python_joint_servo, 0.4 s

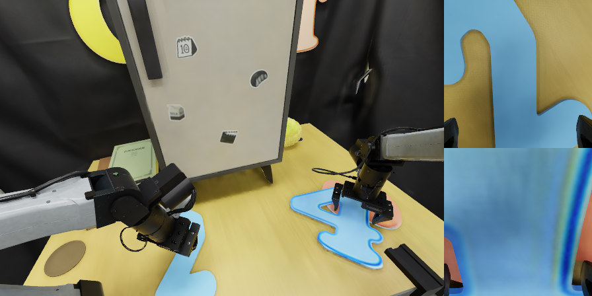R joints -3 110 74 -53 0 23, 346 -325 22, 1 0 -100, -44 -90 0, 97. L joints -45 63 46 -56 -8 -31, 172 172 101, 29 -9 -95, -23 -97 3, 87. Camera -81 0 550, 82 14 -56, 12 -99 -7
right.servo_j([-0.045, 1.924, 1.289, -0.928, -0.002, 0.410])
right.gripper.move(0.097)
left.servo_j([-0.785, 1.107, 0.796, -0.982, -0.143, -0.542])
left.gripper.move(0.087)

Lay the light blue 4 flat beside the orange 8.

right.servo_j([-0.045, 1.934, 1.289, -0.924, -0.002, 0.414])
right.gripper.move(0.098)
left.gripper.move(0.088)
